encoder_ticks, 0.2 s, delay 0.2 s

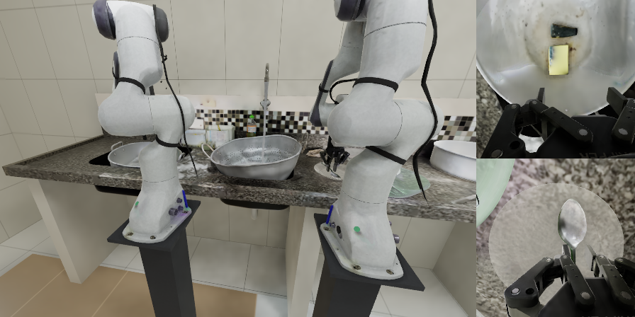R joints 15 11 -17 -152 12 162 -25, 421 -336 218, 0 0 -100, -19 98 0, 28. L joints 36 21 1 -116 -4 139 140, 496 658 304, 5 -1 -100, 98 -20 5, 88. Camera -538 -53 628, 91 17 -37, 18 -98 0
2213,2172,1854,324,2182,3888,1762,28,2452,2285,2055,725,1999,3629,3635,88

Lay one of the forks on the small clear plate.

2213,2175,1854,328,2183,3886,1764,28,2452,2285,2055,725,1999,3629,3635,88
